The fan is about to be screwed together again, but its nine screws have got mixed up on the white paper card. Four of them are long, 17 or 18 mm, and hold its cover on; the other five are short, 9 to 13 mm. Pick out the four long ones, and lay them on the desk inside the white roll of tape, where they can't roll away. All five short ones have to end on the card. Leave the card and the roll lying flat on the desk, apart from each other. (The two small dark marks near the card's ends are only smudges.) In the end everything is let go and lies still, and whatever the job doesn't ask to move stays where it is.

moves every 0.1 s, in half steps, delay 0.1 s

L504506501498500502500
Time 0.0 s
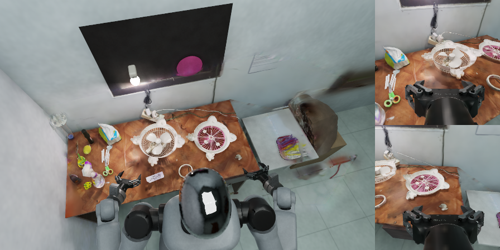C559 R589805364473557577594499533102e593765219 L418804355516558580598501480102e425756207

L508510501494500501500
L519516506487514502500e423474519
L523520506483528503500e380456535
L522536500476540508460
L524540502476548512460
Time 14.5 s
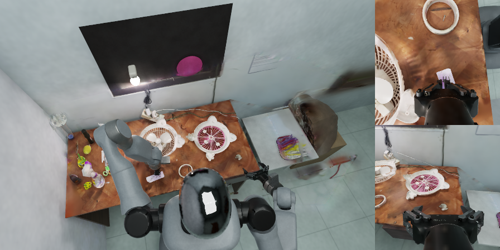C559 R589805364473557577594499533102e593765219 L451848364500600499504499400007e421686354

L504506501e515500507
L498506498
L498506498
L498506498
L500500500
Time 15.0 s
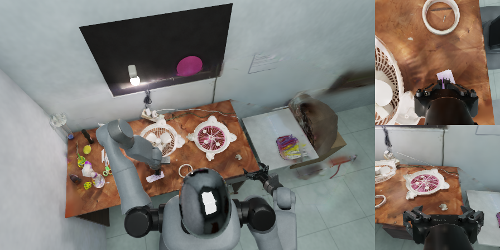C559 R589805364473557577594499533102e593765219 L451849364501600499504499400007e422687355

hold
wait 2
L500502500500500500493
L500504500500500500493
hold
hold
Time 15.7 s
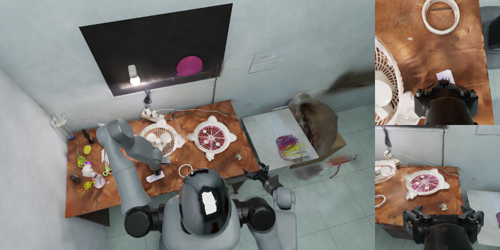C559 R589805364473557577594499533102e593765219 L451849364501600499504499400001e422687355

hold
hold
L500496500
L500490500
L504478501
L507470497
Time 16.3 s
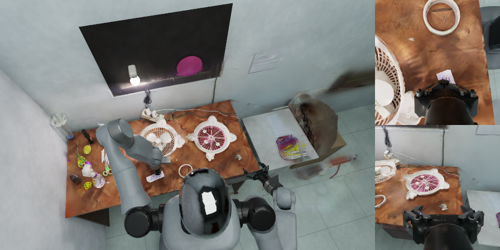C559 R589805364473557577594499533102e593765219 L452847365501600499504499400001e422685354

L514474499
L521480498
L515488497
L505496497
hold
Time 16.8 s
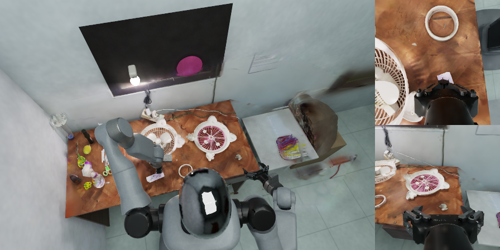C559 R589805364473557577594499533102e593765219 L454843365501600499504499400001e423682353

hold
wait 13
L516492503
L531484506
L569476514
L590474518
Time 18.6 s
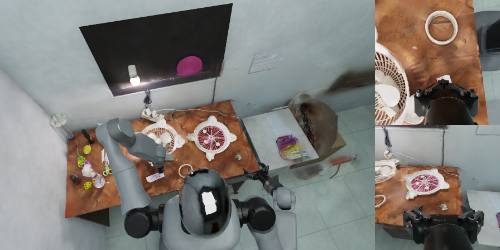C559 R589805364473557577594499533102e593765219 L460840365500600498505498400001e427681354

L613482526
L621492528
L611508526
L597518526502498498499
L564536520
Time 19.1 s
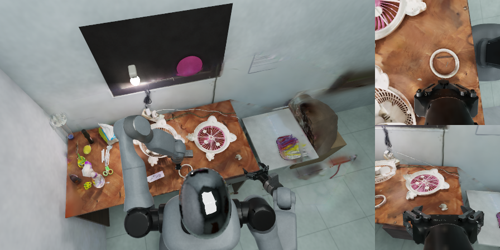C559 R589805364473557577594499533102e593765219 L488840370500600498505498400001e441685359

L540548513
L515542507
L507532505
L503516507e495522505
L502506502e493514503
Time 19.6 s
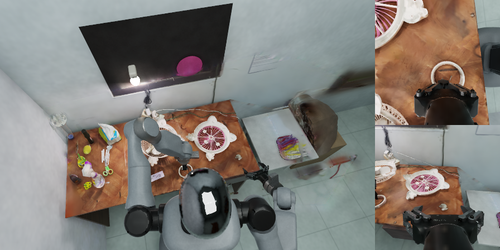C559 R589805364473557577594499533102e593765219 L492848371500600499505499400001e446693363

L504500503
L504502503
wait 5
L500500500500500500514
L500500500500500500507
hold
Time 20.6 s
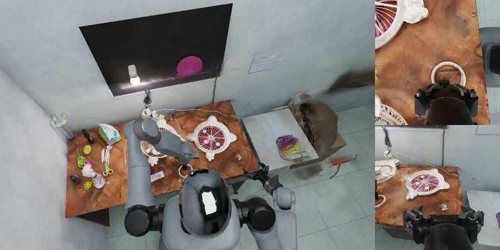C559 R589805364473557577594499533102e593765219 L493848372501600499505499400008e445694363

hold
hold
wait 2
L498482500
L498462500
L467448492
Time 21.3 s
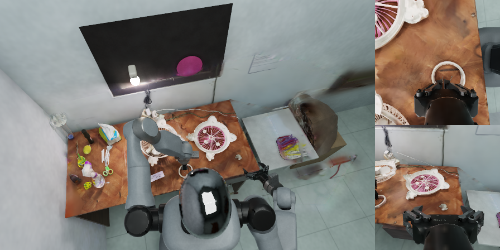C559 R589805364473557577594499533102e593765219 L493845372501600499505499400006e442691362

L436446482
L397468471
L379490462
L372504457
L379504460
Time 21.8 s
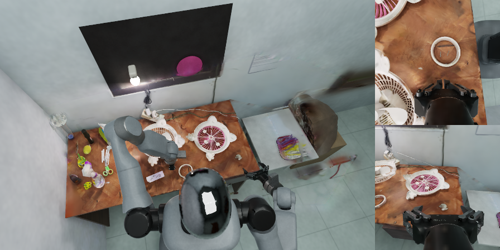C559 R589805364473557577594499533102e593765219 L468838367501600500505500400006e429682355

L402516468
L421526474498496502500e475504491
L450526483e494508501
L465524490
L484514497
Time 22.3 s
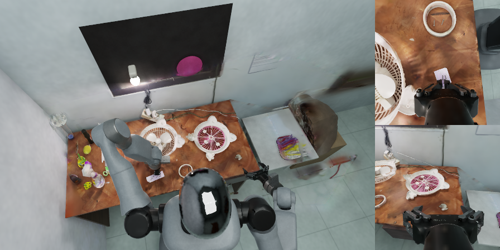C559 R589805364473557577594499533102e593765219 L450843362500600499506499400006e420681352

L492504497
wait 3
L502504500
L506508499
L510510500
L508506501
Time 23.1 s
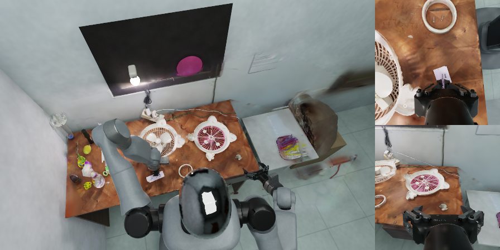C559 R589805364473557577594499533102e593765219 L450845362501600499507499400006e420683353

L504508503
L504510503
L504508501
L504508503
L502510500e513506508
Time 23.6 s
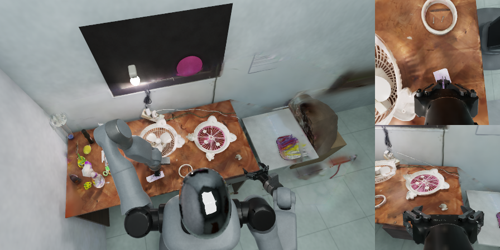C559 R589805364473557577594499533102e593765219 L451847362501600499507499400006e421685354

L502510500
L498508500
L498506500
L500506500
L500506500
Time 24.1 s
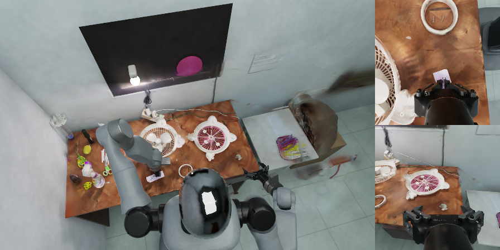C559 R589805364473557577594499533102e593765219 L451849362500600499507499400006e422686355

L500506500
L500500500
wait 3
L500502500500500500494
L500504500500500500494
hold
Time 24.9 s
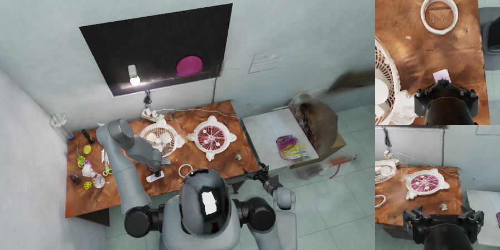C559 R589805364473557577594499533102e593765219 L451849362500600499507499400002e422686355

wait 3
L500496500
L500490500
L504478501
L508470499
L514472501
L520478500
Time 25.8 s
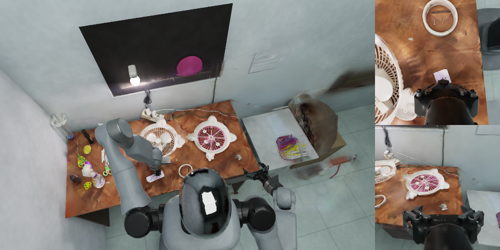C559 R589805364473557577594499533102e593765219 L453844363500600499507499400002e423683354

L514488499
L504496499
hold
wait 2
L518490501
L536482504500496500499
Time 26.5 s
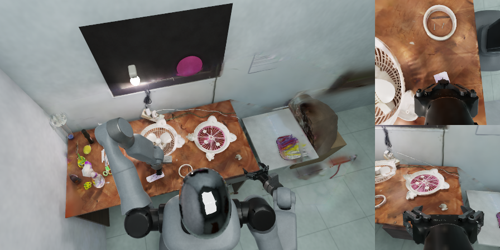C559 R589805364473557577594499533102e593765219 L455843363500600499507499400002e425681354

L576476510500494500499
L599474512500494500499
L627484519500494498499
L632496522500492498499
L624506522502494498499
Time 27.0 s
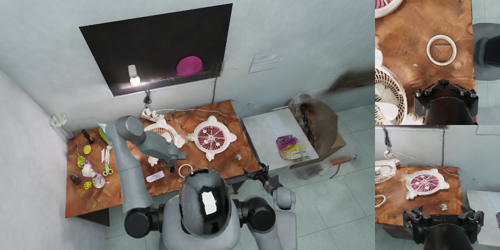C559 R589805364473557577594499533102e593765219 L481838365500600498515498401002e436683358

L608512521502494500499
L575532513500494500499
L548548513502494498499
L517546507
L509534504
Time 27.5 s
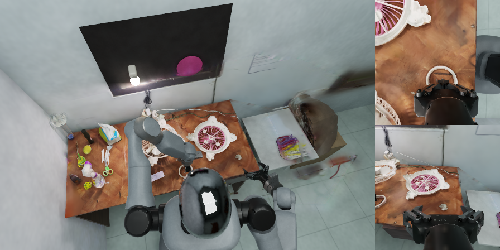C559 R589805364473557577594499533102e593765219 L498846368500600499519499402002e448692363

L503518505
L500506502
hold
hold
L502500502500498500514
L502500502500498500507
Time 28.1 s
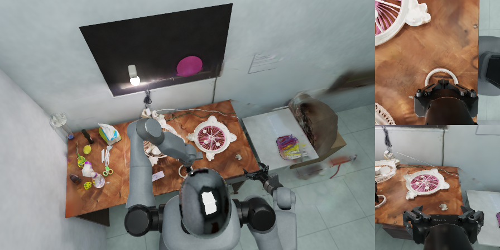C559 R589805364473557577594499533102e593765219 L498848368500600499520499402004e449695364

hold
hold
hold
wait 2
L498482498
L496464499
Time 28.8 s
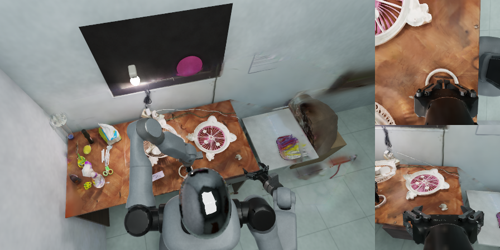C559 R589805364473557577594499533102e593765219 L498847368500600499520499402007e447693363

L466450496
L437446489500496500500
L398468482498494500500
L378490476498494500500
L363500471498490502500
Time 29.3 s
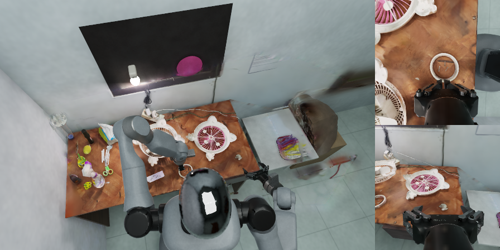C559 R589805364473557577594499533102e593765219 L479838367500600500523500403007e435683357

L371500471498492500500
L375502473498490500500e443470465
L379504474498490500500e453472465
L400514482500492502500
L420526483500492500500
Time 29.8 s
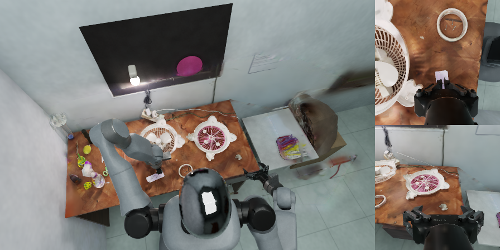C559 R589805364473557577594499533102e593765219 L448840362500600499531499405007e419679350

L451526489500494498500
L463524491
L486512498
L492504499
hold
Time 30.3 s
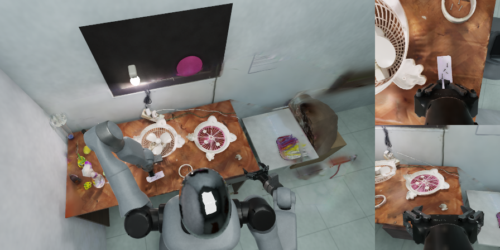C559 R589805364473557577594499533102e593765219 L441844360501600499533499406007e414681349

hold
L502504502
L506508503
L508512503
L506506503
L506506503
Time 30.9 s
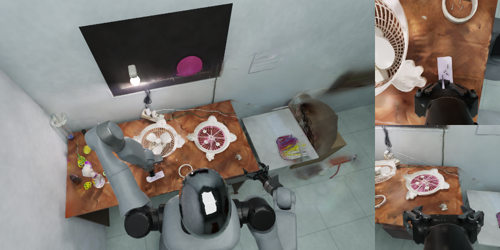C559 R589805364473557577594499533102e593765219 L442846361501600499533499406007e415683350

L508510503
L506508501e514506511
L504508501e515504509
L500510500
L498510500
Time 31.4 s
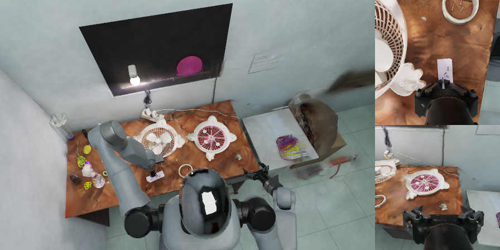C559 R589805364473557577594499533102e593765219 L443848361501600499533499406007e416684351

L498506500
L500506500
L500506500
L500506500
L500500500
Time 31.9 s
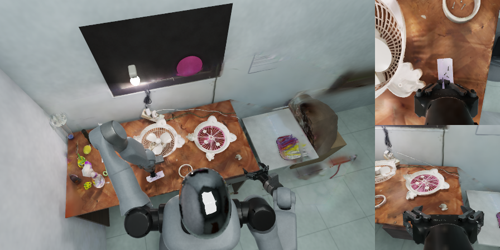C559 R589805364473557577594499533102e593765219 L443849361501600499533499406007e416685352

hold
hold
hold
L500500500500500500493
L500502500500500500493
hold
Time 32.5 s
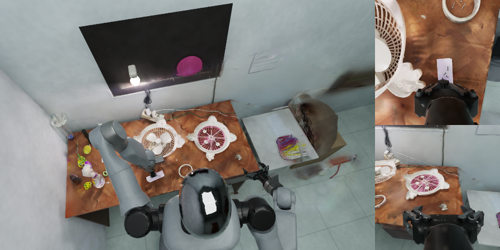C559 R589805364473557577594499533102e593765219 L443849361501600499533499406002e416686352

hold
hold
hold
L500494500
L500488500
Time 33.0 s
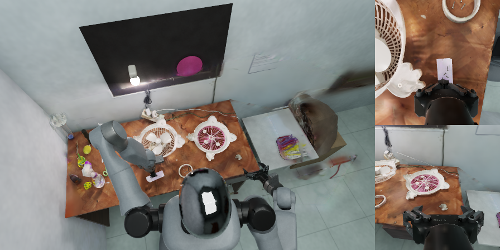C559 R589805364473557577594499533102e593765219 L443849361501600499533499406002e416685352

L504476501
L507470497
L515474497
L519480497
L515488497
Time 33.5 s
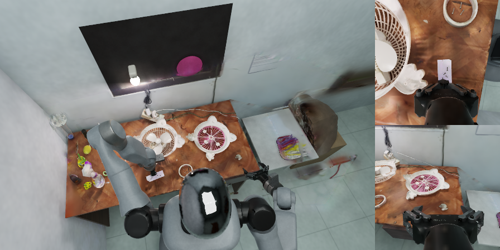C559 R589805364473557577594499533102e593765219 L445843362501600500533499406002e417681350

L507494497
L503498494
L503498496
L503498496
hold
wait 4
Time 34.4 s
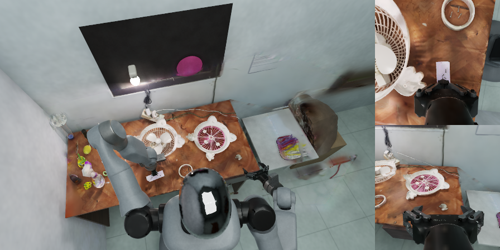C559 R589805364473557577594499533102e593765219 L446843362501600499533499406002e418680350

hold
L516492503
L530486505
L559480511
L577478514
L602484518e562498525
L614492521e572510531
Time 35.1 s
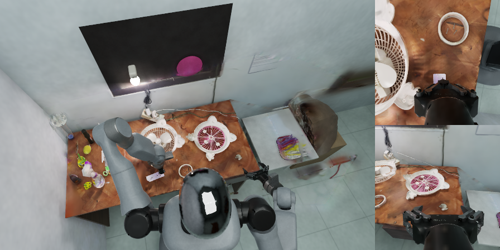C559 R589805364473557577594499533102e593765219 L462838364501600499534499406002e426679353

L616498521
L614500523
L598512522
L584524521
L548538515e526554523
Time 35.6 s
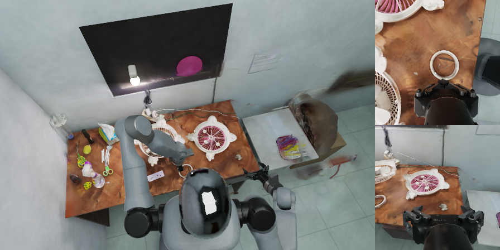C559 R589805364473557577594499533102e593765219 L489840367501600499533498406002e441685359

L528546513e509558520
L509542506
L505530507
L501516506
L499506504
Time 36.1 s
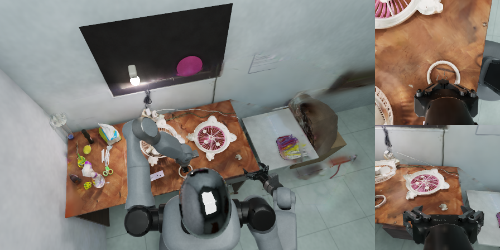C559 R589805364473557577594499533102e593765219 L493848368501600499533499406002e445693363

L497502504
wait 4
L500502502500500500514
L500500502500500500508
L500500500500500500505
hold
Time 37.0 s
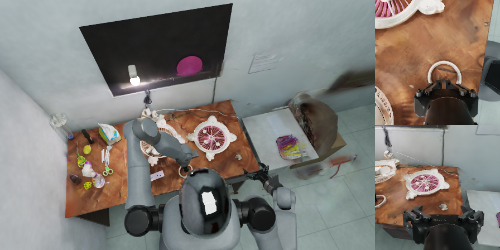C559 R589805364473557577594499533102e593765219 L493848369501600499533499406009e445693363

hold
hold
L500482500
L500464500
L498432500500500500540
L497410495498500500540
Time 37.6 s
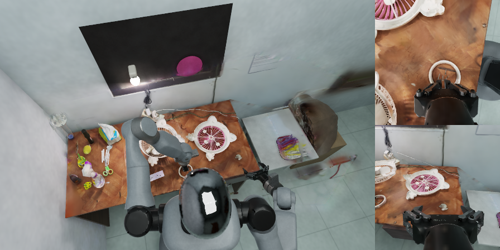C559 R589805364473557577594499533102e593765219 L492841369501600499533499406020e443688361

L493408493500500500531
L490418490500500500512
L492442488
L495458493e506454477
L499480494e515470486
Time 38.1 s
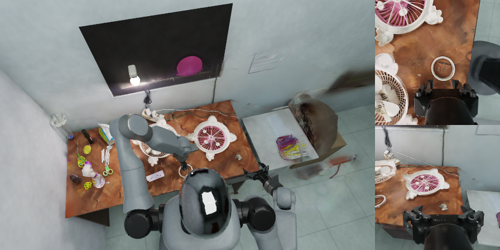C559 R589805364473557577594499533102e593765219 L490823367501600498534498406050e439674354

L498494500
hold
hold
hold
hold
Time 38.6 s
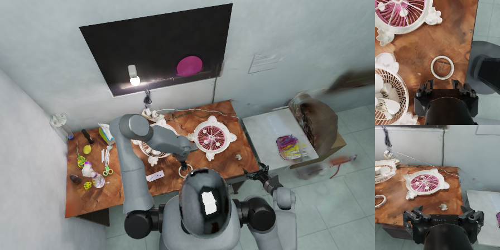C559 R589805364473557577594499533102e593765219 L490822367501600499533499406050e440671353

hold
hold
hold
hold
hold
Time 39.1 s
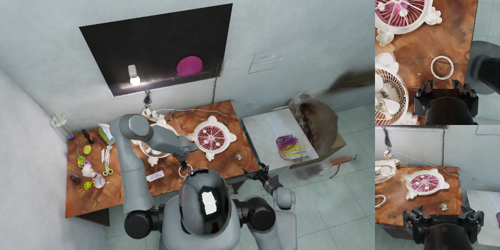C559 R589805364473557577594499533102e593765219 L490822367501600499533499406050e440671353

hold
hold
hold
hold
hold
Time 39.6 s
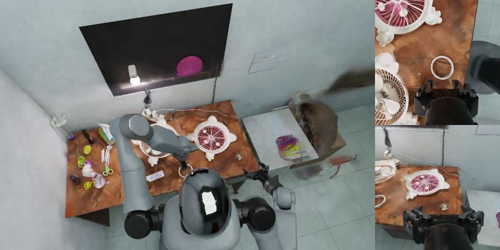C559 R589805364473557577594499533102e593765219 L490822367501600499533499406050e440671353

done
